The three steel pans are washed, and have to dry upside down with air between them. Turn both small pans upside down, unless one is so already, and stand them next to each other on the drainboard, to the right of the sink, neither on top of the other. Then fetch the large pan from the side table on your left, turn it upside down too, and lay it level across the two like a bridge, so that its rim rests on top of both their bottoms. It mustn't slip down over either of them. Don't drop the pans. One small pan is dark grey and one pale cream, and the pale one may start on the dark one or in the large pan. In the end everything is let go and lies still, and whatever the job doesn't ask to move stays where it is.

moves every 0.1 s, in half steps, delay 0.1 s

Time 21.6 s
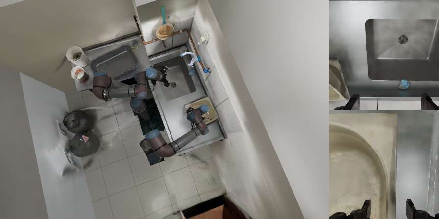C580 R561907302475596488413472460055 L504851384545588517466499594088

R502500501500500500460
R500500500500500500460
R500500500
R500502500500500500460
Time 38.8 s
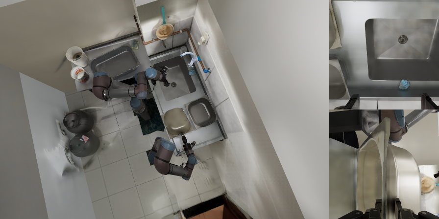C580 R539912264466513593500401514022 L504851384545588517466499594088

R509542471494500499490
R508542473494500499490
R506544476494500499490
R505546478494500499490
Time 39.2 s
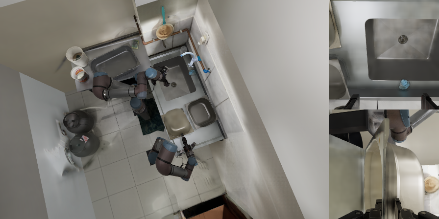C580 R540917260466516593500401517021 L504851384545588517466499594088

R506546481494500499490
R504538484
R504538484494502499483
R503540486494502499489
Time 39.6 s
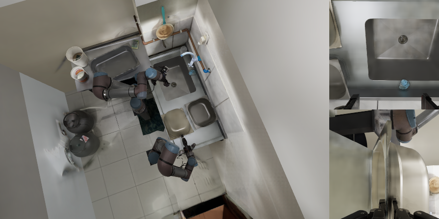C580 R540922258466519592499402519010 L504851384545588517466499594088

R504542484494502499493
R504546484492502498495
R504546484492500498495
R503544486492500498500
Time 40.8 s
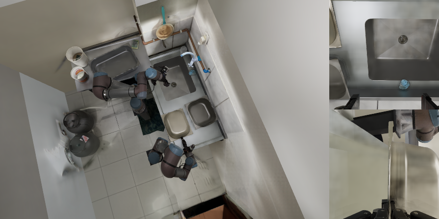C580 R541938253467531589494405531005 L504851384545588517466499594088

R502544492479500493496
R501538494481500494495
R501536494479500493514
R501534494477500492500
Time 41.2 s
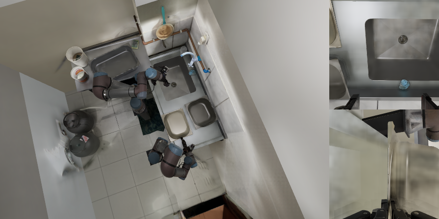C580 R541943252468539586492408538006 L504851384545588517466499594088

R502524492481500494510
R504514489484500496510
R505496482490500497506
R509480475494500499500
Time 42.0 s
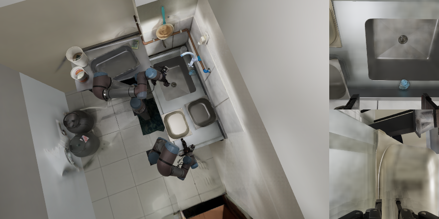C580 R543942247469549582489413547025 L504851384545588517466499594088

R513352468490500497530
R509336475485500494529
R505332487477500492527
R500332496472502489525
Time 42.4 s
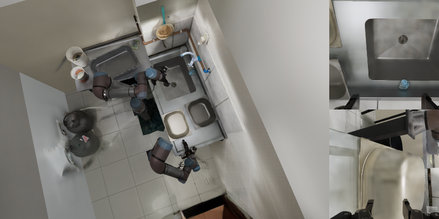C580 R544926243469552580487415551051 L504851384545588517466499594088

R498346503472502489520
R496362507472502489517
R496400507479500493508
R496434507487500495507
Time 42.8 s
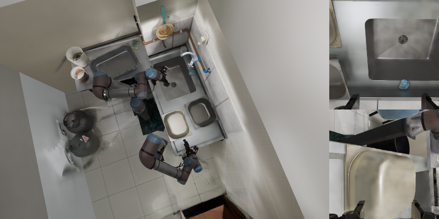C580 R545907242472562573484422560073 L504851384545588517466499594088

R497462505492500498500
R498480503
R501490503
R501496503
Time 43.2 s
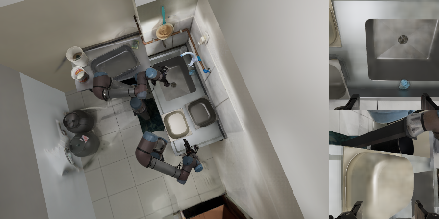C580 R544901243473566570483425563077 L504851384545588517466499594088

R502498501
hold
hold
hold
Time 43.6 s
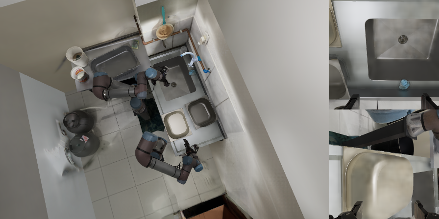C580 R544901243473566570483425564077 L504851384545588517466499594088

hold
R502500501
R509500500494496503500
R523500504487492507500
R541502509476484510500
R562504516466480511500
R584508531455476511500
R609512551447474509500
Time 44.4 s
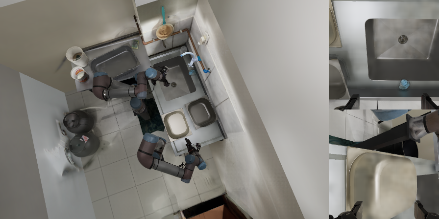C580 R549901244467570563482430569077 L504851384545588517466499594088

R630518579438472504500
R646526616433472497500
R658534656431474489500
R660542701431478480500
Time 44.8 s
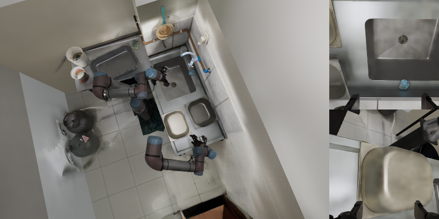C580 R563902252459582540475447581077 L504851384545588517466499594088

R623536669449484481500
R613542705451488473500
R597546737454490468500
R572538696465492472500
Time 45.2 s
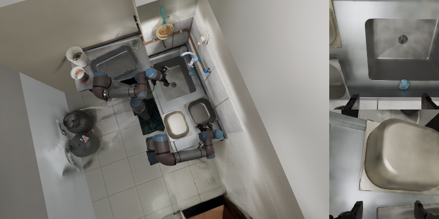C580 R580907274463592515465471589077 L504851384545588517466499594088

R561544733467494465500
R542548761471496461500
R528540713479498468500
R512544738481498464500
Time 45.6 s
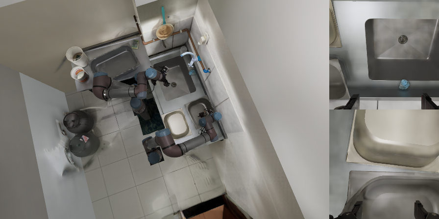C580 R589913305478598499459492591077 L504851384545588517466499594088

R491546747486500463500
R487536696489500471500
R473538705491500470500
R464536693495500472500
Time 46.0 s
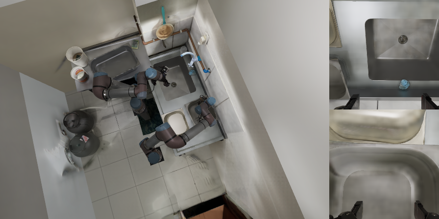C580 R589917328490599494459502591077 L504851384545588517466499594088

R459532676497500473500
R462526642498500478500
R472518596499500486500
R482512557500500491500
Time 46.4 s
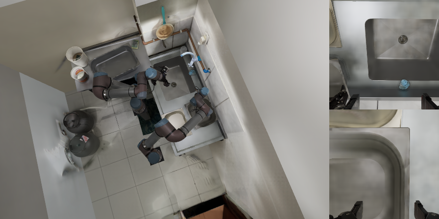C580 R584920349501600492459508591077 L504851384545588517466499594088

R491508529
R497504514
R499504506
R501502503
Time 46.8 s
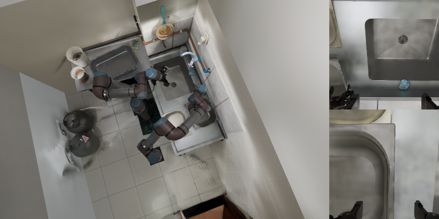C580 R583921354503600492460509591077 L504851384545588517466499594088

hold
hold
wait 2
R497512498500500500487
R495524497500502500487
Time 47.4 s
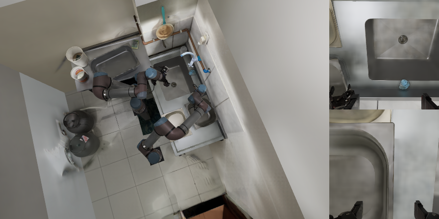C580 R583922354504600492460509591077 L504851384545588517466499594088

R493534496500502500487
R491538495
R491540495
R491538495
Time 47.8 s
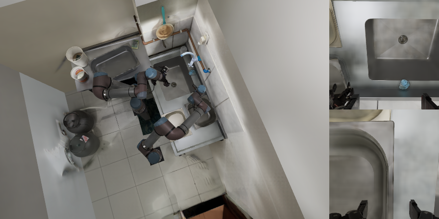C580 R582925354504600492460509591064 L504851384545588517466499594088

R491532495
R493530496499500502491
R495526497499500502491
R497526498499500502491
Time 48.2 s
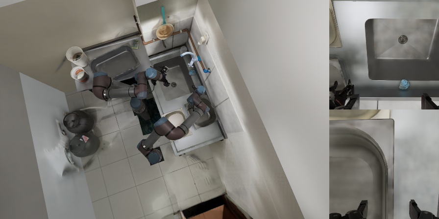C580 R581929353504600492460509591064 L504851384545588517466499594088

R497524498
R497522498
R497520498
R497520496
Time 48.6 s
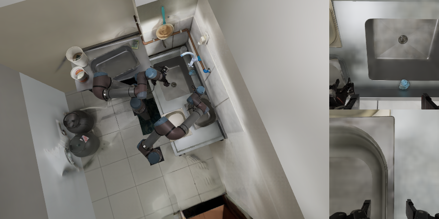C580 R581931353503600492460509591055 L504851384545588517466499594088

R497518496
R499516497
R499514497
R499514497
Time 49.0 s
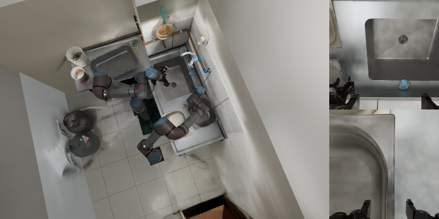C580 R581933353503600492460509591055 L504851384545588517466499594088

R499512497
R499512497
R499510497
R499510497
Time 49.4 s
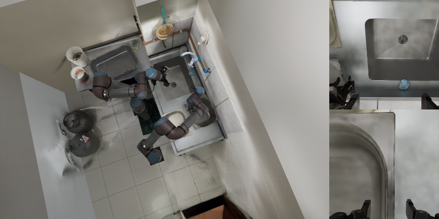C580 R581935353503600492460509591055 L504851384545588517466499594088

R499510497
R499510497
R499510497
R499510497
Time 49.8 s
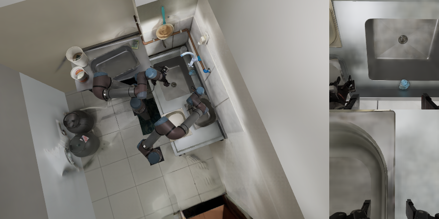C580 R581936353503600492460509591055 L504851384545588517466499594088

R499510497
R499510497
R499508497
R499506497
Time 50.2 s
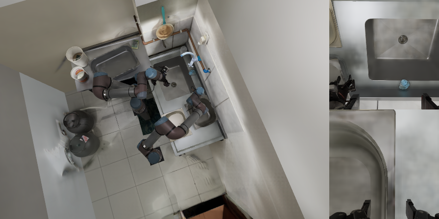C580 R581937353503600492460509591055 L504851384545588517466499594088

R501504498
hold
hold
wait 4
R498500499500500500460
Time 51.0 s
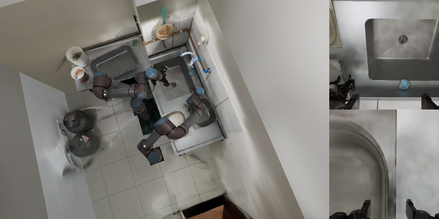C580 R581937353503600492460509591055 L504851384545588517466499594088

R498500499500500500460
R498500499500500500460
hold
R499498502500500500460
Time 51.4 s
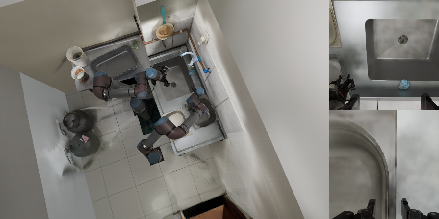C580 R581938353503600492460509591033 L504851384545588517466499594088

R501498503501500498475
R501496503501500498486
R501496503501500498486
R501498503500500500487
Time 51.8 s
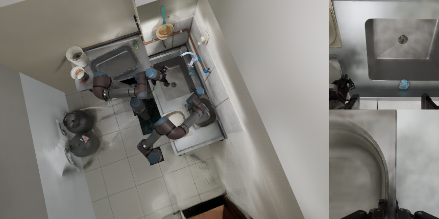C580 R581938352503600492460509591013 L504851384545588517466499594088

R499498502500500500487
R499498502500500500487
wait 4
R499478497508504502490
R499456497515506506490
R498422495528510511490
R499396493538512514490
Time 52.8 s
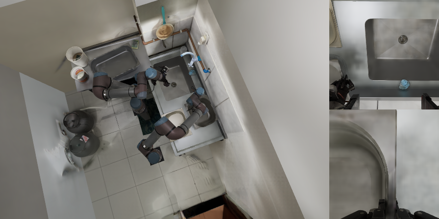C580 R581935353502600494461506592013 L504851384545588517466499594088

R499374490547510519490
R499360490553508520490
R500354488557506520490
R502354488559504521490
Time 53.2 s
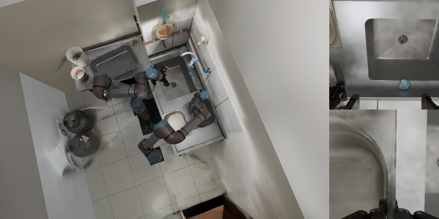C580 R580921352495599512466487593012 L504851384545588517466499594088

R503358486562504521490
R506364485562502521490
R507370483562502521490
R507376483562500521490
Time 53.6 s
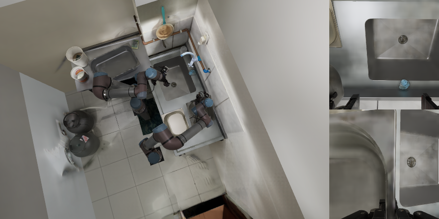C580 R580904351486592536470461587011 L504851384545588517466499594088

R508386482562500521490
R508392482562500521490
R509402480562502521490
R511408481562502521490
